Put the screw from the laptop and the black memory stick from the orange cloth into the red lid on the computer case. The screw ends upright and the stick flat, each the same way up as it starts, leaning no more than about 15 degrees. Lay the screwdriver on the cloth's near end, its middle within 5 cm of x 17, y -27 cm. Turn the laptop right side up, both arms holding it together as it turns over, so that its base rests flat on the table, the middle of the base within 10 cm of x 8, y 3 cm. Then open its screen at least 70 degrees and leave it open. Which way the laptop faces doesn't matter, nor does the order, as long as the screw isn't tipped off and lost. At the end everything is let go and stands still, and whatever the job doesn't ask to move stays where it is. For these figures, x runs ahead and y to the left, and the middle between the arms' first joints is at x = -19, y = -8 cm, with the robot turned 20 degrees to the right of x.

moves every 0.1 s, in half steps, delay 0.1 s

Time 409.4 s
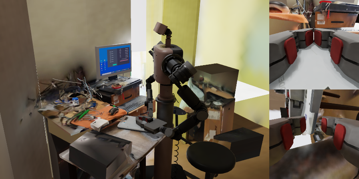C520 R535721692500547412500588547045e574663828 L508715681436506576576500565011e608662590

hold
hold
hold
hold
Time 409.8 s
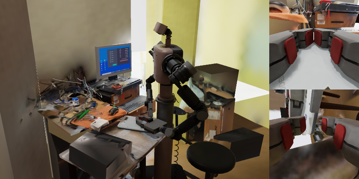C520 R535721692500547412500588547047e574663828 L508715681436506576576500565011e608662590

hold
hold
hold
hold
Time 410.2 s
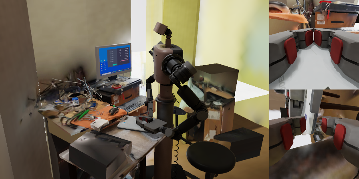C520 R535721692500547412500588547047e574663828 L508715681436506576576500565011e608662590

hold
hold
hold
hold
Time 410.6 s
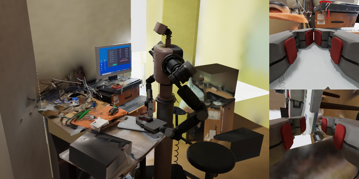C520 R535721692500547412500588547046e574663828 L508715681436506576576500565011e608662590

hold
hold
hold
hold
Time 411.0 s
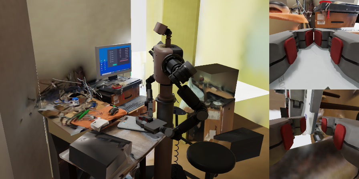C520 R535721692500547412500588547046e574663828 L508715681436506576576500565011e608662590

hold
L500496500
L500494500
L500492500
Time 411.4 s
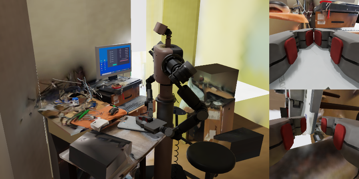C520 R535721692500547412500588547046e574663828 L508715681435506576576500565011e608662590

L500488500
L500492500
hold
hold
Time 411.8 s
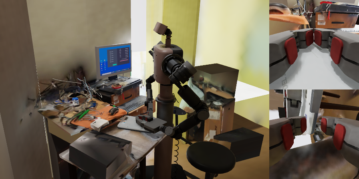C520 R535721692500547412500588547044e574663828 L508713681435506576576500565011e609661589

hold
hold
hold
hold
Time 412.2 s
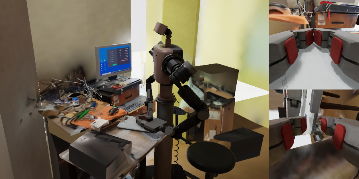C520 R535721692500547412500588547045e574663828 L508713681435506576576500565011e609661589

hold
hold
hold
hold
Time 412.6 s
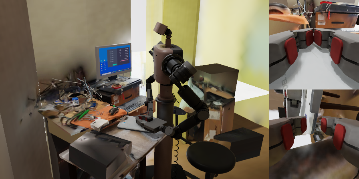C520 R535721692500547412500588547044e574663828 L508713681435506576576500565011e609661589

hold
hold
hold
hold
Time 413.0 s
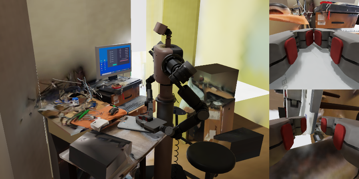C520 R535721692500547412500588547044e574663828 L508713681435506576576500565011e609661589

hold
hold
hold
hold
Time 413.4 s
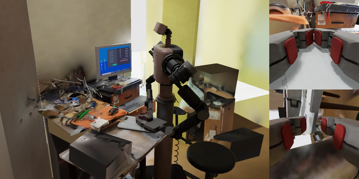C520 R535721692500547412500588547044e574663828 L508713681435506576576500565011e609661589

hold
hold
hold
hold
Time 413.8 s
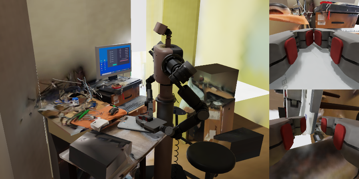C520 R535721692500547412500588547045e574663828 L508713681435506576576500565011e609661589

hold
hold
hold
hold
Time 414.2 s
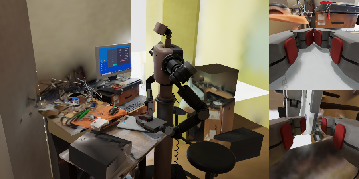C520 R535721692500547412500588547045e574663828 L508713681435506576576500565011e609661589

hold
hold
hold
hold
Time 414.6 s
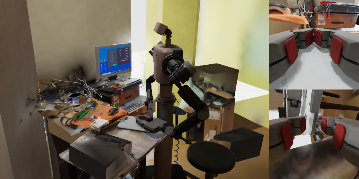C520 R535721692500547412500588547046e574663828 L508713681435506576576500565011e609661589

hold
hold
hold
hold
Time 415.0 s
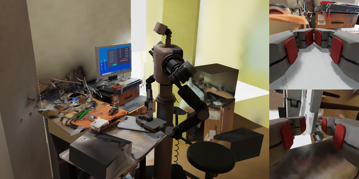C520 R535721692500547412500588547046e574663828 L508713681435506576576500565011e609661589

hold
hold
hold
hold
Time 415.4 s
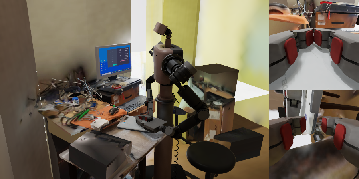C520 R535721692500547412500588547046e574663828 L508713681435506576576500565011e609661589

hold
hold
hold
hold
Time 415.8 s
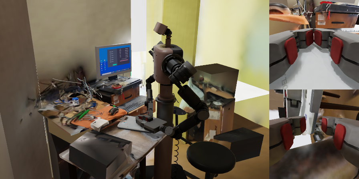C520 R535721692500547412500588547046e574663828 L508713681435506576576500565011e609661589

hold
hold
hold
hold
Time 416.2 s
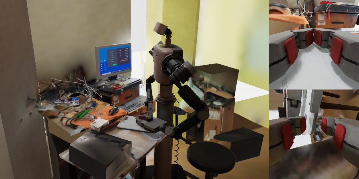C520 R535721692500547412500588547046e574663828 L508713681435506576576500565011e609661589

hold
hold
hold
hold
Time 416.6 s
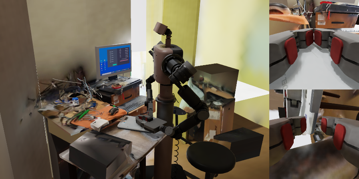C520 R535721692500547412500588547046e574663828 L508713681435506576576500565011e609661589

hold
hold
hold
hold
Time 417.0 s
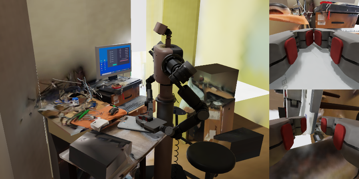C520 R535721692500547412500588547045e574663828 L508713681435506576576500565011e609661589

hold
hold
hold
hold
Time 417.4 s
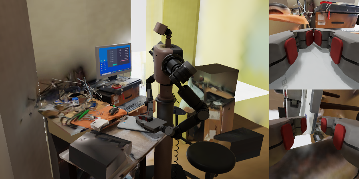C520 R535721692500547412500588547045e574663828 L508713681435506576576500565011e609661589

hold
hold
hold
hold
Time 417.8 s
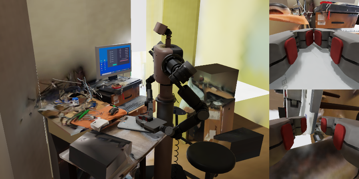C520 R535721692500547412500588547044e574663828 L508713681435506576576500565011e609661589

hold
hold
hold
hold
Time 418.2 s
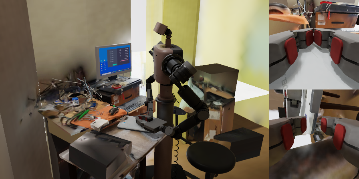C520 R535721692500547412500588547044e574663828 L508713681435506576576500565011e609661589

hold
hold
hold
hold
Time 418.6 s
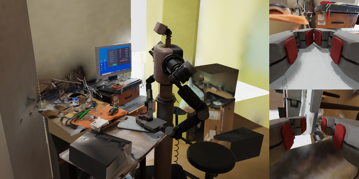C520 R535721692500547412500588547044e574663828 L508713681435506576576500565011e609661589

hold
hold
hold
hold
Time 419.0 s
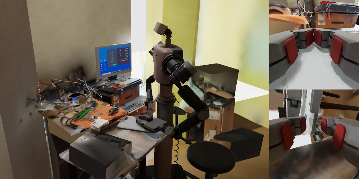C520 R535721692500547412500588547044e574663828 L508713681435506576576500565011e609661589

hold
hold
hold
hold
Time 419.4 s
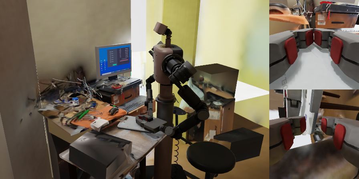C520 R535721692500547412500588547046e574663828 L508713681435506576576500565011e609661589

hold
hold
hold
hold
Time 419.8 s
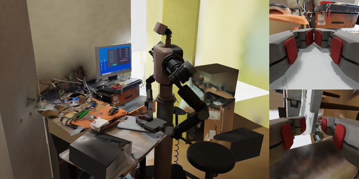C520 R535721692500547412500588547046e574663828 L508713681435506576576500565011e609661589

hold
hold
hold
hold
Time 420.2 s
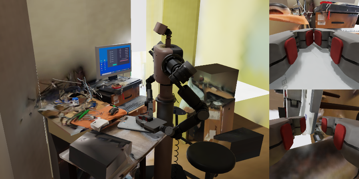C520 R535721692500547412500588547046e574663828 L508713681435506576576500565011e609661589

hold
hold
hold
hold
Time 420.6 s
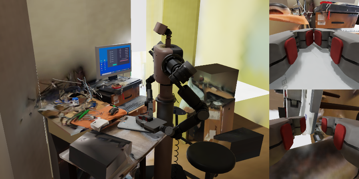C520 R535721692500547412500588547046e574663828 L508713681435506576576500565011e609661589

hold
hold
hold
hold
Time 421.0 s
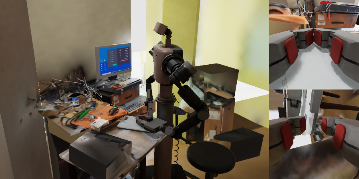C520 R535721692500547412500588547047e574663828 L508713681435506576576500565011e609661589

hold
hold
hold
hold
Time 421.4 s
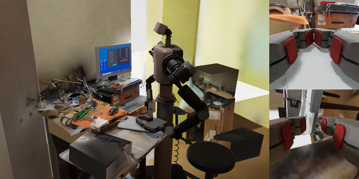C520 R535721692500547412500588547046e574663828 L508713681435506576576500565011e609661589

hold
hold
hold
hold
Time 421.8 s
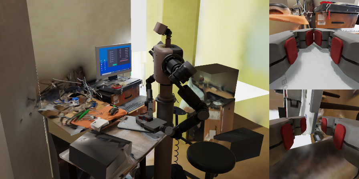C520 R535721692500547412500588547046e574663828 L508713681435506576576500565011e609661589

hold
hold
hold
hold
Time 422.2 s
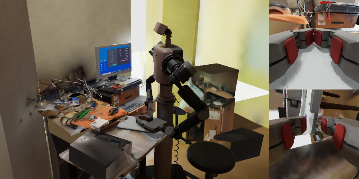C520 R535721692500547412500588547045e574663828 L508713681435506576576500565011e609661589

hold
hold
hold
hold
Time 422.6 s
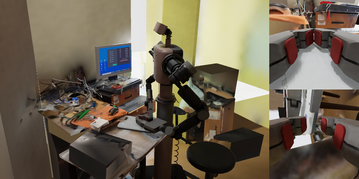C520 R535721692500547412500588547045e574663828 L508713681435506576576500565011e609661589

hold
hold
hold
hold
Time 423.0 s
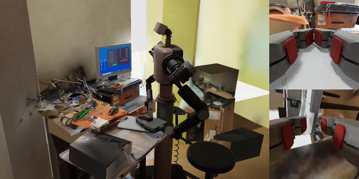C520 R535721692500547412500588547044e574663828 L508713681435506576576500565011e609661589

hold
hold
hold
hold
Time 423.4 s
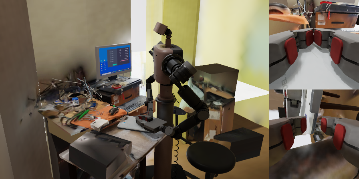C520 R535721692500547412500588547044e574663828 L508713681435506576576500565011e609661589

hold
hold
hold
hold
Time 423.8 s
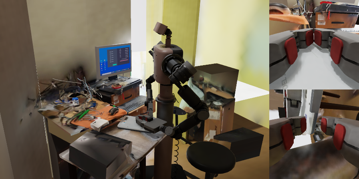C520 R535721692500547412500588547044e574663828 L508713681435506576576500565011e609661589

hold
hold
hold
hold
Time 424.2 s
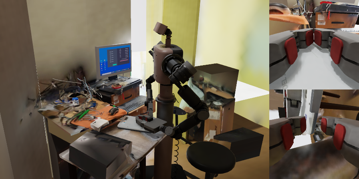C520 R535721692500547412500588547044e574663828 L508713681435506576576500565011e609661589

hold
hold
hold
hold
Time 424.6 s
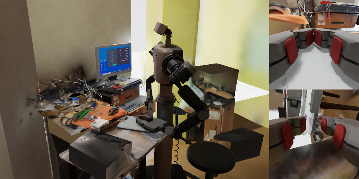C520 R535721692500547412500588547046e574663828 L508713681435506576576500565011e609661589

hold
hold
hold
hold
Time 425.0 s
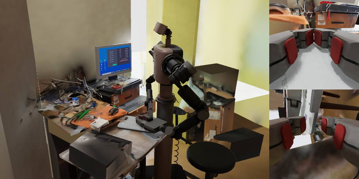C520 R535721692500547412500588547045e574663828 L508713681435506576576500565011e609661589

hold
hold
hold
hold
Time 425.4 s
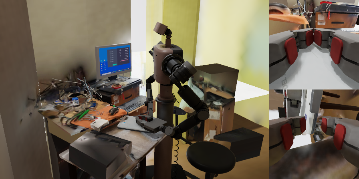C520 R535721692500547412500588547046e574663828 L508713681435506576576500565011e609661589

hold
hold
L500500500500500500491
L500500500500500500491
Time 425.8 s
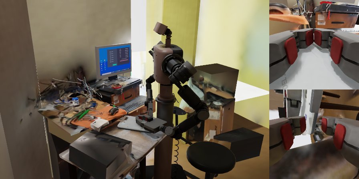C520 R535721692500547412500588547046e574663828 L508713681435506576576500565007e609661589

L500500500
hold
hold
hold
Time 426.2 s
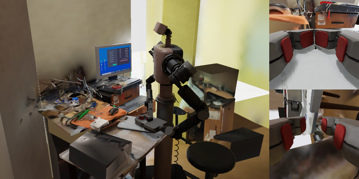C520 R535721692500547412500588547046e574663828 L508713681435506576576500565000e609661589

hold
hold
hold
hold
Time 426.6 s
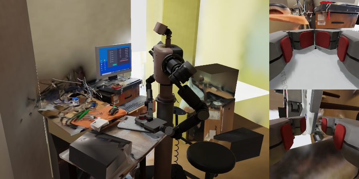C520 R535721692500547412500588547046e574663828 L508713681435506576576500565000e609661589

hold
hold
hold
hold
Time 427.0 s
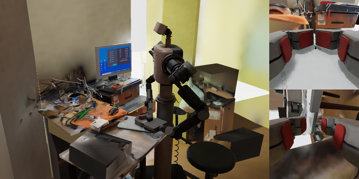C520 R535721692500547412500588547046e574663828 L508713681435506576576500565000e609661589

hold
hold
hold
hold
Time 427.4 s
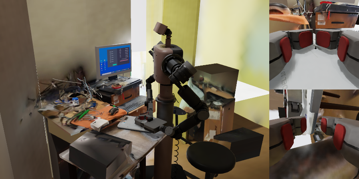C520 R535721692500547412500588547045e574663828 L508713681435506576576500565000e609661589

hold
hold
hold
hold
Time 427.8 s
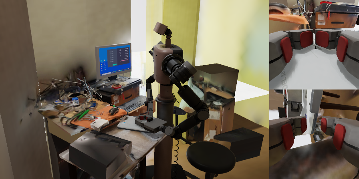C520 R535721692500547412500588547045e574663828 L508713681435506576576500565000e609661589

hold
hold
hold
hold
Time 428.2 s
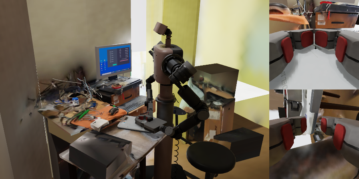C520 R535721692500547412500588547043e574663828 L508713681435506576576500565000e609661589

hold
hold
hold
hold
